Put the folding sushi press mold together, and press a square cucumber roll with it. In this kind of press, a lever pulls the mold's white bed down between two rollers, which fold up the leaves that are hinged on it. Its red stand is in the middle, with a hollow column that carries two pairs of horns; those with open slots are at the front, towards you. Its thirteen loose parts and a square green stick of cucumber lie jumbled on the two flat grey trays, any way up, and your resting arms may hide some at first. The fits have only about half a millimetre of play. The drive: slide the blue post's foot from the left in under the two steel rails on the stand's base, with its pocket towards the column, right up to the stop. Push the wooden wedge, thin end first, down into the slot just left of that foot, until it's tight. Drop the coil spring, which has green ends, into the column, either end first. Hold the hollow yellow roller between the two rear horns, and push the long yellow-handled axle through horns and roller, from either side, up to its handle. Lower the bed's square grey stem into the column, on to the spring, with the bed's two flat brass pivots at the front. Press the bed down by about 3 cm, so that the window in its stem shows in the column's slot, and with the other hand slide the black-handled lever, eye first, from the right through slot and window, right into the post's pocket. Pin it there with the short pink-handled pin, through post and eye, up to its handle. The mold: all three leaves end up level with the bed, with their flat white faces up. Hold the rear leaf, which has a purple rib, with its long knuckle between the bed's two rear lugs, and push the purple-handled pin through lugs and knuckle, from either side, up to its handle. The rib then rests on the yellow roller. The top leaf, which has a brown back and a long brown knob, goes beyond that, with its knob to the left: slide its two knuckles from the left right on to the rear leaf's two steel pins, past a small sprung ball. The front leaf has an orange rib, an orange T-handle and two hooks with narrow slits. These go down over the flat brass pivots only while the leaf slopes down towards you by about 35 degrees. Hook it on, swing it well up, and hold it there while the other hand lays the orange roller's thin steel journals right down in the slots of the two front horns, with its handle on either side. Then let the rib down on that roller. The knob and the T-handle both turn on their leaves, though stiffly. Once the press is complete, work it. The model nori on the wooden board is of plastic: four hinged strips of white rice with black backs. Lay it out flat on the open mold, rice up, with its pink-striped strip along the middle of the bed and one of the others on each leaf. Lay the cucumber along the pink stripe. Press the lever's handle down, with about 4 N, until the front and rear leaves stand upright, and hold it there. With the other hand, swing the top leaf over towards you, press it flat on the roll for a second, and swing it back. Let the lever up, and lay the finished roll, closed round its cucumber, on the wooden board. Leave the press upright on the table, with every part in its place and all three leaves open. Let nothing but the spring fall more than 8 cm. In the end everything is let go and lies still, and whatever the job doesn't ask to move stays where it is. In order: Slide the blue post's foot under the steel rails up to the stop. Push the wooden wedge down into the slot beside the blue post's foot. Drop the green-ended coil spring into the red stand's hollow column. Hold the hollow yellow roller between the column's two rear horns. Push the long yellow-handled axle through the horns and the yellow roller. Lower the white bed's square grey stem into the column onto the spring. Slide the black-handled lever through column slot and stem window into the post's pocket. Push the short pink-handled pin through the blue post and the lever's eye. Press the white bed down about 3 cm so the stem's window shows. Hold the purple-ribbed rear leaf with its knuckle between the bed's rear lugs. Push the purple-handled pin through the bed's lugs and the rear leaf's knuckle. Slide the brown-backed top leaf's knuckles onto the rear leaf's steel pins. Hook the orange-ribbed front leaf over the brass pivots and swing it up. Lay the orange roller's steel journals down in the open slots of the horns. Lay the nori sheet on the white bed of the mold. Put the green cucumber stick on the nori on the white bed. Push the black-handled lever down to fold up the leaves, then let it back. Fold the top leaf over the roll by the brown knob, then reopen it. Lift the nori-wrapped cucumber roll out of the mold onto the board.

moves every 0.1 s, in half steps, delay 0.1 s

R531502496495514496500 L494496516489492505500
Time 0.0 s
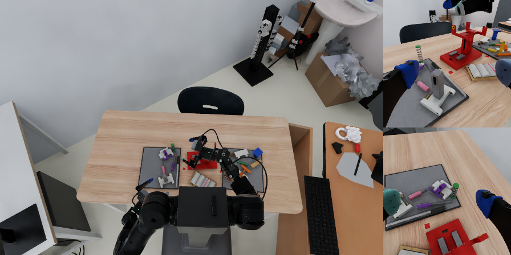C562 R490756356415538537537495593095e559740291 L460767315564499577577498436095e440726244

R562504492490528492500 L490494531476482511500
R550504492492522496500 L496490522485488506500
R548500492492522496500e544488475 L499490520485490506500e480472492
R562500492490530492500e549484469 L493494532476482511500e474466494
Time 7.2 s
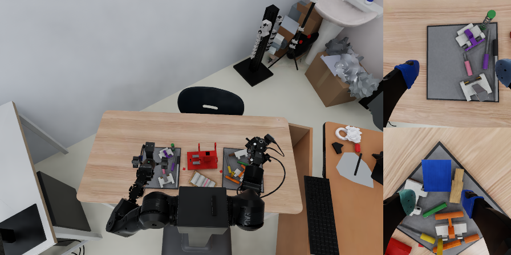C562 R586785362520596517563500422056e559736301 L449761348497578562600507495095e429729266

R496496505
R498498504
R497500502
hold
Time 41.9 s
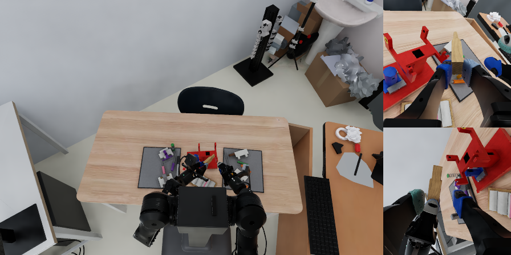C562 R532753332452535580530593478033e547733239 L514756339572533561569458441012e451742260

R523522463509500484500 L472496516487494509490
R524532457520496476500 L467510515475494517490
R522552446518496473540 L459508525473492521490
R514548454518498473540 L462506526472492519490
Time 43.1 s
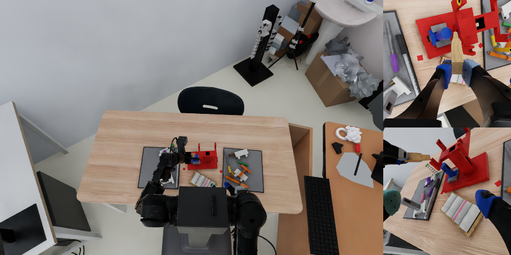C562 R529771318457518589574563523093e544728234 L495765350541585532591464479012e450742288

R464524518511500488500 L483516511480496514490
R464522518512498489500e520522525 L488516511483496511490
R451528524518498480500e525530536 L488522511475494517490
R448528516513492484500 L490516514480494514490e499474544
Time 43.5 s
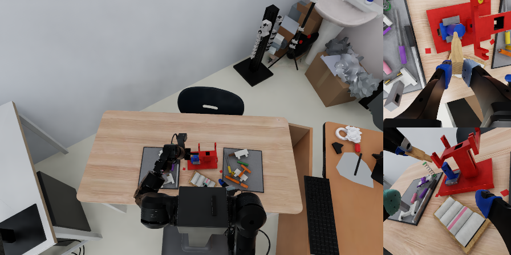C562 R521777322459512590581549531093e542733239 L492768352531593519595471487012e449738298

R476512507504496495500 L491518516479494515490
R497506502 L487528513472492519490
Re528504505 L492532520469492521490
Re533504506 L498534518469494521490
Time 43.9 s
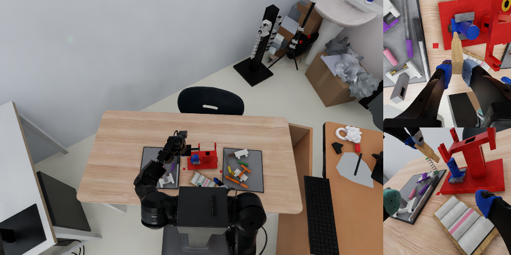C562 R516779323457511590583544534093e544735243 L491772356520598504598481496012e450731309

R496502498 L509534513474494518490
L511530509480494514490
L515528504484496509490
Re522502507 L511520505488496508490
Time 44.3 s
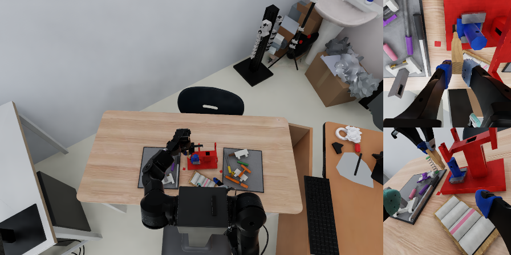C562 R516779323456511589583544535093e547736243 L493779358510599488600491502012e459726318

Re524502507 L506518501493498505490e515484514
L502516499e501488509
L494516499
L496516498
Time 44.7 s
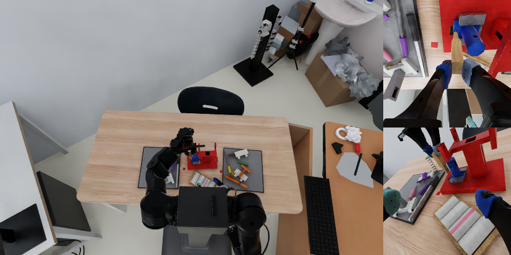C562 R516779323457511589583544535093e550736244 L494782359508598484600493503012e463724320

L501516494
L505514494
L504510495
Re512502504 L503508493
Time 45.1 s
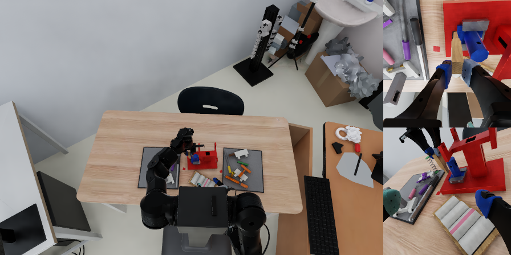C562 R516779323457511589583544535093e550736244 L494783360507599485600494504012e463724320

Re511502505 L503506493
L503504493
L503504493
L501504494
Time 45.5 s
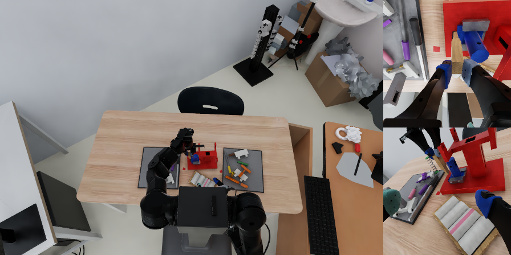C562 R516779323457511589583544535093e551736244 L494784359507599485600494503012e464724320

L502502496
hold
hold
hold
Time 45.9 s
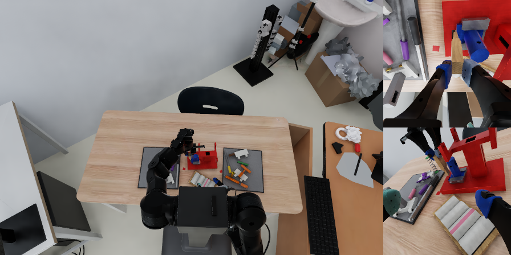C562 R516779323457511589583544535093e551736244 L494784359507599485600494503012e464724320

hold
L498506497499498498490
L499510496496498498490
L498510497
L499508498499498498490
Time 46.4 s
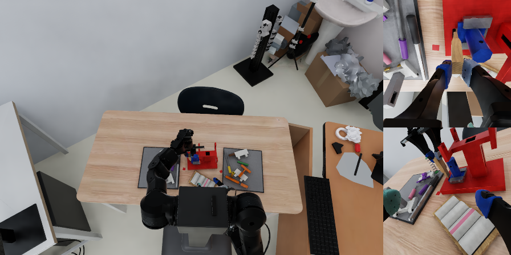C562 R516779323457511589583544535093e551736244 L494786358508598483600493504012e464724320

L500504500
hold
hold
hold
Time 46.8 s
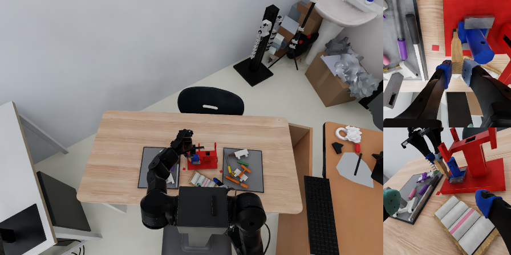C562 R516779323457511589583544535093e551736244 L494786358508598482600492505012e464725320

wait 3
L499500503
L500500507
L502498506
hold
L502496503
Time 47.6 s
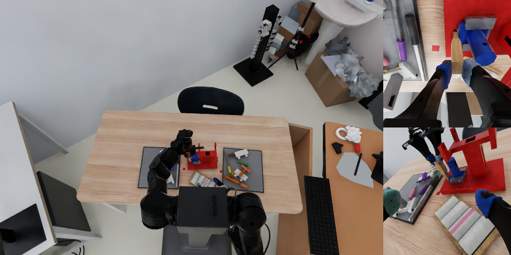C562 R516779323457511589583544535093e551736244 L494787358508598481600492505012e465725320

L502496503
L502496503
L502496503
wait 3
L500506500
L501512497
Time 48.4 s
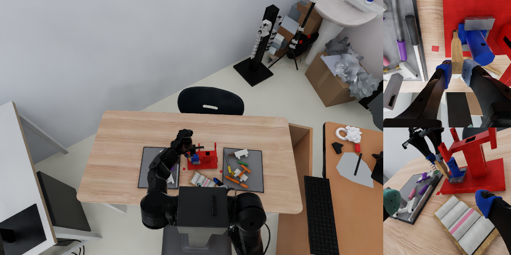C562 R516779323457511589583544535093e551736244 L494787358508598482600492505012e465724320

L499512496
L499514496
L501516497
L500514500
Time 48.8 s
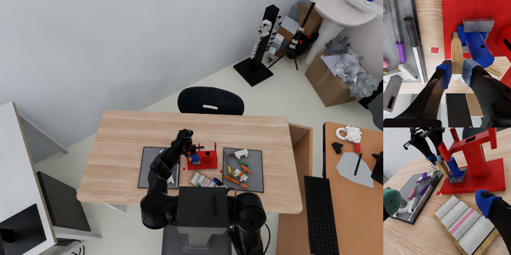C562 R516779323457511589583544535093e551736244 L494788358508598482600492505012e466724320

L500508500
L500506500
L500504500
L500504500
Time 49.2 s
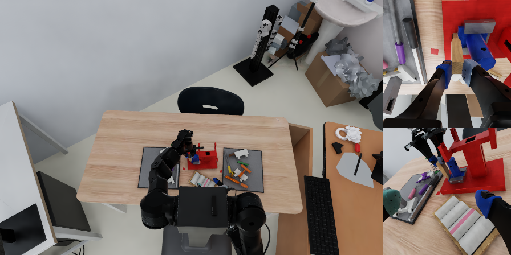C562 R516779323457511589583544535093e551736244 L494789358508598482600492505012e467725320

L500504500
L500504500
hold
hold
hold
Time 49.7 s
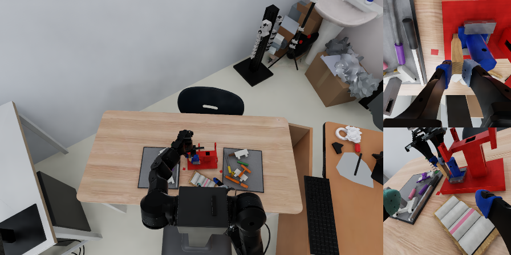C562 R516779323457511589583544535093e551736244 L494789358508598482600492505012e467725320

L500504500
L499508498499502498490
L499514498
L500516500
L502510499
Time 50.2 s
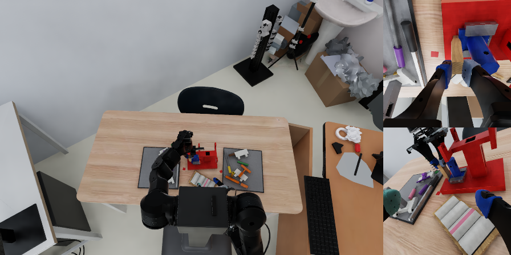C562 R516779323457511589583544535093e551736244 L494791358509598482600492504013e468725320

L500510500
L501512502
L501512502
L501512502
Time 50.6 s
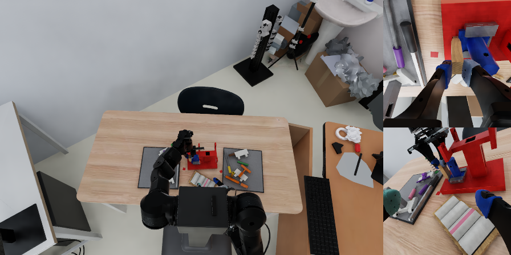C562 R516779323457511589583544535093e551736244 L494791359509598481600492504012e469724321

L500510500
L500510500e492502498
L500512500
L500510500
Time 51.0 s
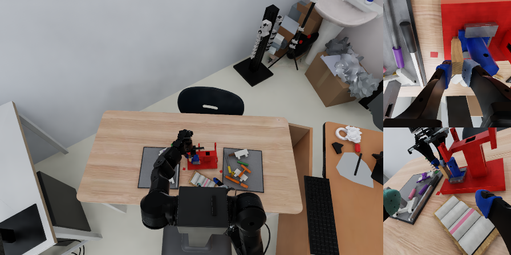C562 R516779323457511589583544535093e551736244 L494791359509598480600491504012e469724321

L500510500
L500510500
L500510500
L500510500
L500510500
L500510500
L500510500
L500506500
L500500500500500500490
L498502501500500500514
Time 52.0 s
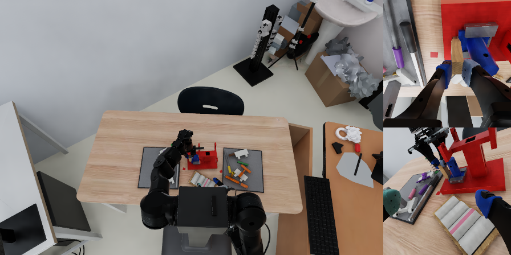C562 R516779323457511589583544535094e551736244 L494791359509598480600491504012e469723321

L500502500500500500507
hold
L501498494
L499500496
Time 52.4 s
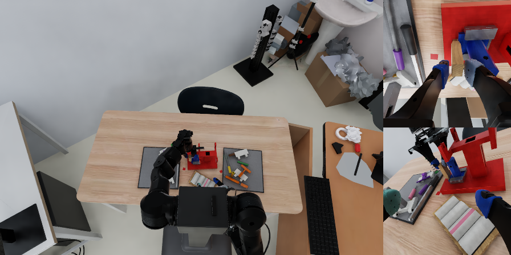C562 R516779323457511589583544535094e551736244 L494792359509598482600491504019e469723321

L499500496
hold
hold
hold
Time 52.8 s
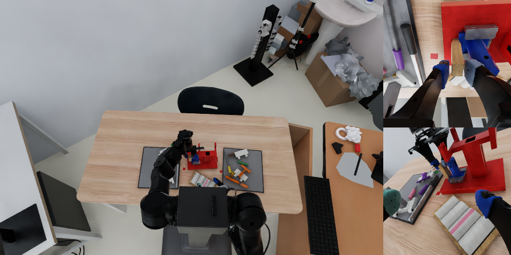C562 R516779323457511589583544535094e551736244 L494792359509598481600491504019e469723321

hold
hold
L495480503
L493462507
L484450516509506499500
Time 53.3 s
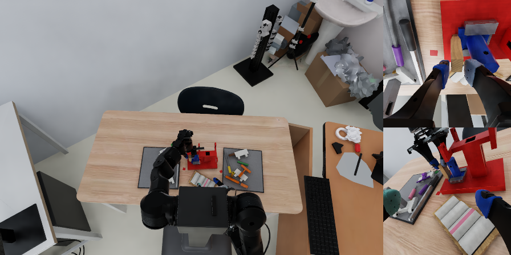C562 R516779323457511589583544535094e551736244 L494790358509597479600491504019e468723321

L476442521518512498500
L468454524524520496500
L464470525530526494500
L463484523533526495515
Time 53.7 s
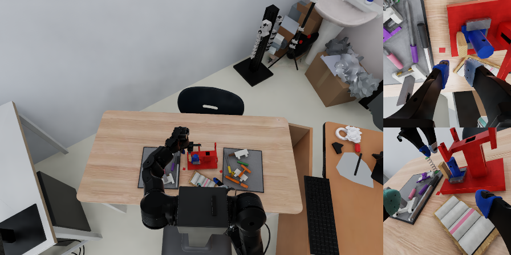C562 R516779323457511589583544535094e551736244 L490780362511599490599488493019e457722320

L461496517528524495515e438494480
L462500516528524495508e444492478
L458500517529526497500
L462500519531526496500
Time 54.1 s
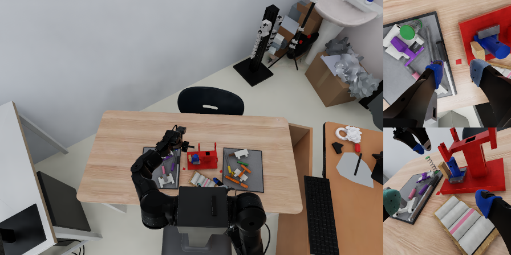C562 R516779323457511589583544535094e551736244 L482779366515599508595488473033e446721316

L463508513528524495500
L461512514528524495500
L460514515527524494500
L459520514525522495500
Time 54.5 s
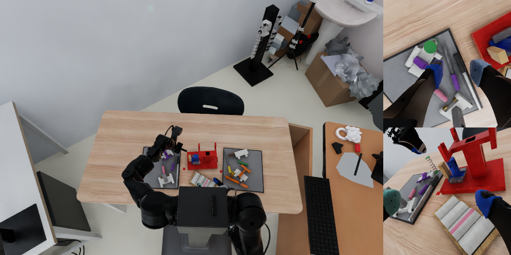C562 R516779323457511589583544535094e551736244 L475780370522594525588492453033e438722310

L460522513522518497500
L466522506516512499500
L479522505510506500500
L486524505506504501500
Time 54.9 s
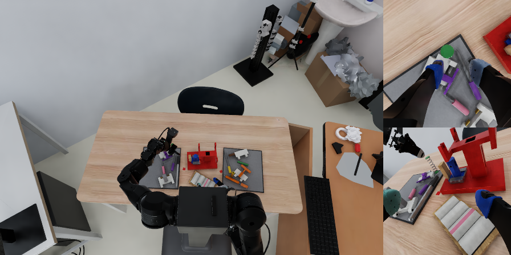C562 R516779323457511589583544535094e551736244 L470784372529589536581497442033e434722306

L492524506504504499500
L495520503
L492518503503502501500
L493518505504504502500
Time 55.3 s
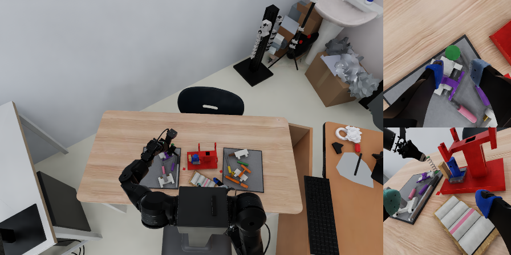C562 R516779323457511589583544535094e551736244 L469787374531587538580498440033e436723307

L495518503504504502500
L497516502
L496510501
L494506499
